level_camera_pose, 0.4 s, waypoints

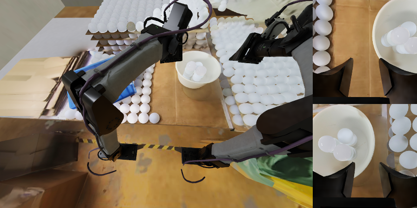R 409 328 398, -5 62 78, 98 18 -8, 50. L 73 336 415, 17 63 76, 98 -18 -7, 53. Camera 564, -2 91 40, 100 2 0
R602582350495562578598518492050 L518584354517563576598482493053

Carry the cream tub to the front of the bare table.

R606589359492554584597523494049 L530589363517554582597477495046
